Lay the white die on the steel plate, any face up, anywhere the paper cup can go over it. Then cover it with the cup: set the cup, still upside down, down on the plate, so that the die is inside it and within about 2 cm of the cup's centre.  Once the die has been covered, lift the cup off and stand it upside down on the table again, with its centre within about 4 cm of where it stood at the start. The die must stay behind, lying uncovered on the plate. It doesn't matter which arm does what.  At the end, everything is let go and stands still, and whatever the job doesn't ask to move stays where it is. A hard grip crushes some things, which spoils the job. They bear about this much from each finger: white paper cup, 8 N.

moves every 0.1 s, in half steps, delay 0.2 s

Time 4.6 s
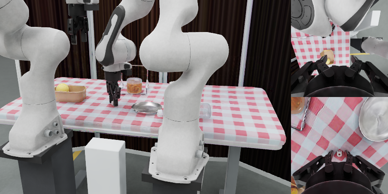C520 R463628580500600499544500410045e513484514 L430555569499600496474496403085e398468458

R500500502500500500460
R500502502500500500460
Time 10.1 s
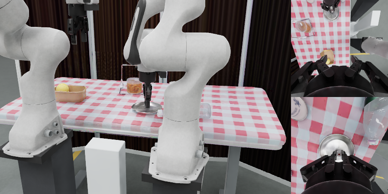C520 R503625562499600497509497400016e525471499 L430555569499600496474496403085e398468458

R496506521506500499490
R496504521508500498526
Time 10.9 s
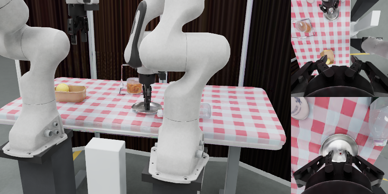C520 R503626565500600500508500400042e525473502 L430555569499600496474496403085e398468458

hold
hold
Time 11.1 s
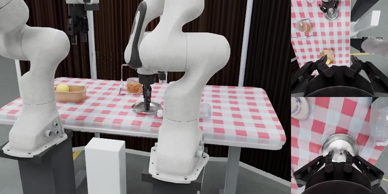C520 R503627565500600500508500400042e525473502 L430555569499600496474496403085e398468458

hold
hold
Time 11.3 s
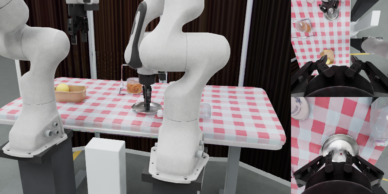C520 R503627565500600500508500400042e525473502 L430555569499600496474496403085e398468458

hold
R502468502
R505440503
R530408527498500500540
R553384542496498499540
R582384565496498499540
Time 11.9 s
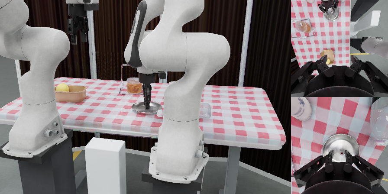C520 R503623567500600502507502400045e525471499 L430555569499600496474496403085e398468458

R599396578496498501531
R605422585494498501521
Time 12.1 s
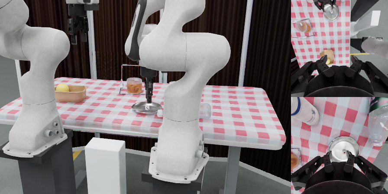C520 R508615573501600502507502400063e526469495 L430555569499600496474496403085e398468458

R608444588493496504512
R606470593493496504500
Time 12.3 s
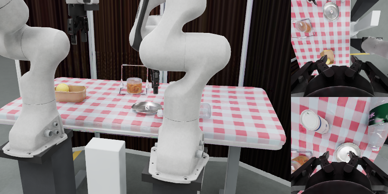C520 R517607580502600503507503400082e528468493 L430555569499600496474496403085e398468458

R603488597493496506500
R582508583491496506500
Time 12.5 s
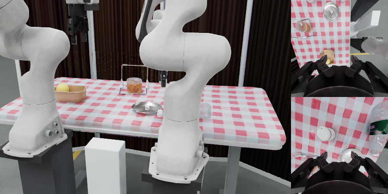C520 R526603587503600504507503400085e531468494 L430555569499600496474496403085e398468458

R563520571491496506500
R533520542491496506500
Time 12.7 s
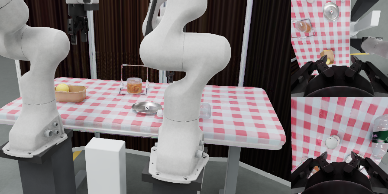C520 R534602594503600504507504400085e533470497 L430555569499600496474496403085e398468458

R511514522491496506500
R499504506491496506500
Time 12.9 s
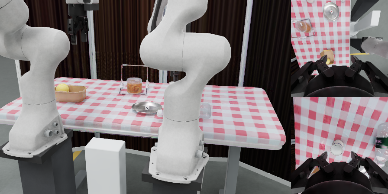C520 R538604598502600503506503400085e535472501 L430555569499600496474496403085e398468458

R496498499493496506500
R495494497493496506500
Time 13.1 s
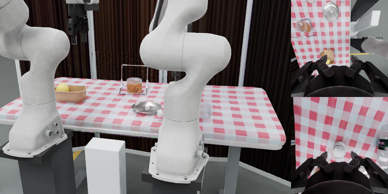C520 R538606600502600503506502400085e535474503 L430555569499600496474496403085e398468458

R495494495493496506500
R495494497495496505500
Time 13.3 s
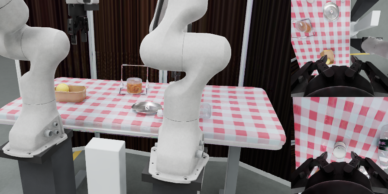C520 R539606600502600502507502400085e535474503 L430555569499600496474496403085e398468458

R496496499
hold
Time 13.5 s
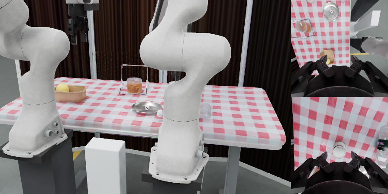C520 R538605599501600500508500400085e536474503 L430555569499600496474496403085e398468458

hold
hold
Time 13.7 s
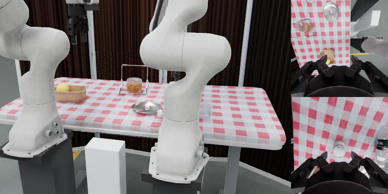C520 R538605599500600500509500400085e536474503 L430555569499600496474496403085e398468458

hold
hold
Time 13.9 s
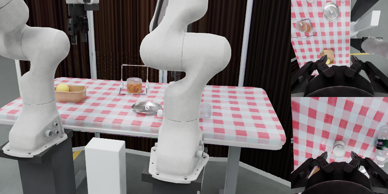C520 R538605599500600500509500400085e536474503 L430555569499600496474496403085e398468458

hold
hold
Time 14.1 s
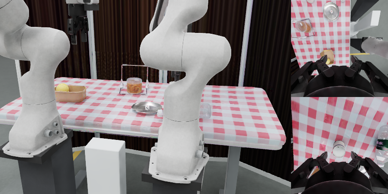C520 R538605599500600500509500400085e536474503 L430555569499600496474496403085e398468458

hold
R500508500500502500491
R498520502500502500491
R498530502500502500494
R499534504
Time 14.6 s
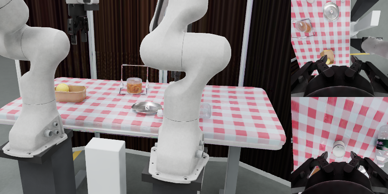C520 R538605599500600499509499400079e536474504 L430555569499600496474496403085e398468458

R498532509
R498528513
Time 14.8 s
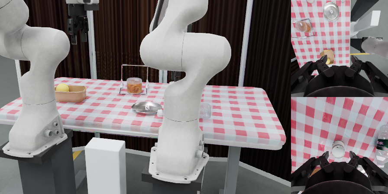C520 R538608598499600498509498400076e536475505 L430555569499600496474496403085e398468458

R501520514506502499481
R501514514507502496481
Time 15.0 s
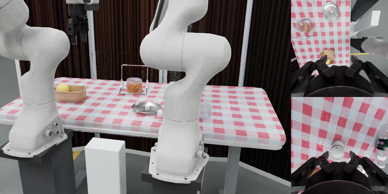C520 R537610598499600497509497400076e537476506 L430555569499600496474496403085e398468458

R503508514507502496484
R502504512505502497494
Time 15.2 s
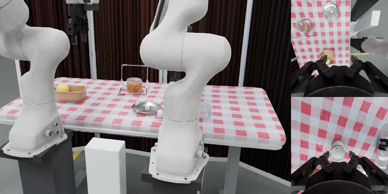C520 R537611598498600497509497400063e537476507 L430555569499600496474496403085e398468458

R502502510505502497500
R502502510505502497500
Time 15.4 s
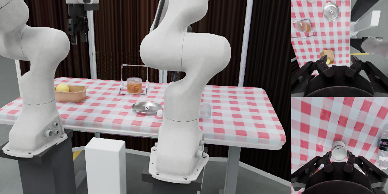C520 R537611598498600497509497400057e537477507 L430555569499600496474496403085e398468458

R502502510505502497500
R504502507
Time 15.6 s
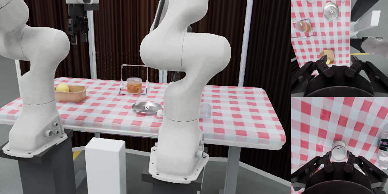C520 R537611599498600498509498400057e537477507 L430555569499600496474496403085e398468458

R503502504
hold
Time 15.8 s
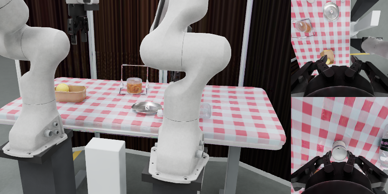C520 R537611599498600499508499400057e537477507 L430555569499600496474496403085e398468458

hold
R502522498
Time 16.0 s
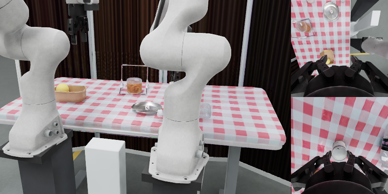C520 R537611600499600500508500400057e537477507 L430555569499600496474496403085e398468458

R502528498
R501532496
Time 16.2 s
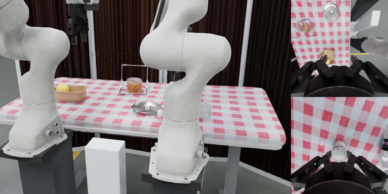C520 R537612600499600500508500400057e537477508 L430555569499600496474496403085e398468458

R501528496
R501518496
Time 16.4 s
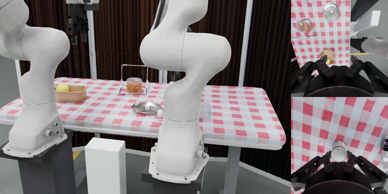C520 R537614600500600500508500400057e537478508 L430555569499600496474496403085e398468458

R501516496
R501516496
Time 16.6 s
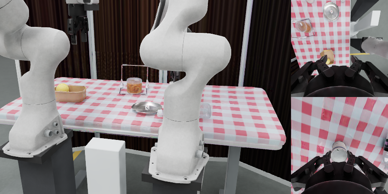C520 R537614600500600500508500400057e537478509 L430555569499600496474496403085e398468458

R501516496
R499514496
R499514496
R499514496
R499514496
R501488496
R501460496
R494420491
R488380482
R467382458
R446400433
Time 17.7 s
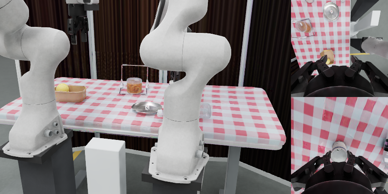C520 R538610601501600501508501400057e536476506 L430555569499600496474496403085e398468458

R434430415
R426460399495500503500
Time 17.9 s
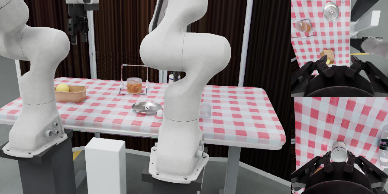C520 R536602601501600503508502400057e535473502 L430555569499600496474496403085e398468458

R426474395493500504500
R430480396495502503500
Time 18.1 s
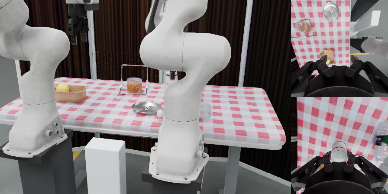C520 R530599596501600502509502400057e533470497 L430555569499600496474496403085e398468458

R431480400
R431478402
